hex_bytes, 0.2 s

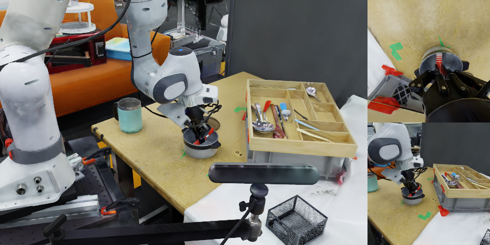R 58 661 1004, 19 97 13, -57 0 82, 16. Camera 710, 0 51 86, 100 0 0

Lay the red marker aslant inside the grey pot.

81F8077FA7FD800817FE3
